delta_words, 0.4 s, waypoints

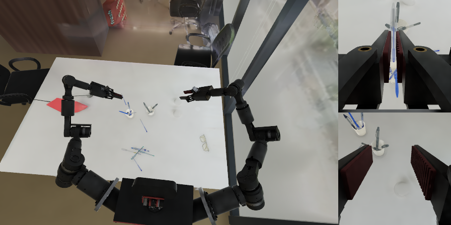R 119 1005 692, -64 67 38, 52 1 86, 47. L -340 1110 743, 75 65 11, 24 -11 -96, 6. Camera 1367, 2 88 48, 100 -2 0

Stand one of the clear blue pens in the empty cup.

R right 1 up 2 away 2 tipaway 0 open 2 L right 3 down 91 away 1 tipright 1 close 5
